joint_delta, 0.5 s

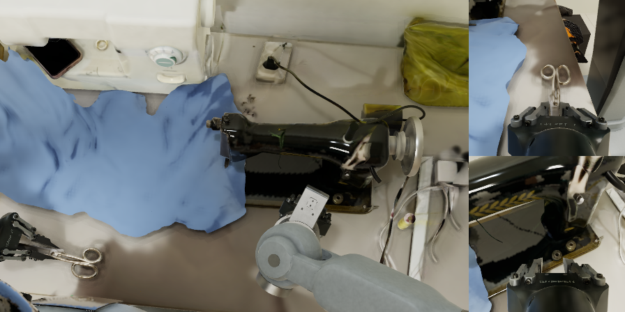R joints -36 23 -51 125 101 10 70, 353 -296 49, 50 -21 -84, -40 -92 -1, 36. L joints 12 -11 81 -105 -24 -15 34, 212 191 25, -10 -70 -70, -99 13 0, 18. Camera 45 -173 1190, 32 3 -95, 9 -100 0

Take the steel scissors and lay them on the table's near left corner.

R500542518471522553557501 L511487505521505486488482
